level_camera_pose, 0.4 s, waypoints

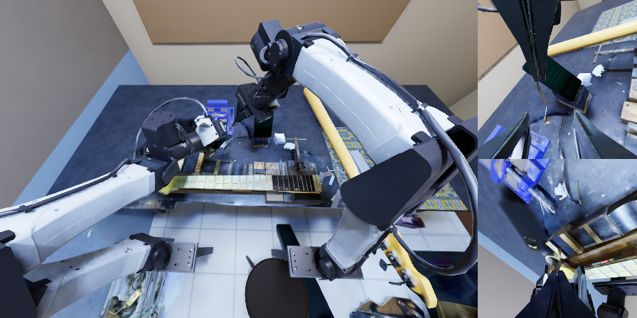R -5 339 335, -54 83 13, 50 44 -75, 3. L -48 368 313, 77 23 59, 46 44 -77, 40. Camera 570, -2 87 50, 100 2 0
R499585334446583513550544425003 L488592328577523559546544423040

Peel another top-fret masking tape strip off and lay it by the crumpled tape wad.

R499585334446583513550544425000 L490593333575523562549544425035
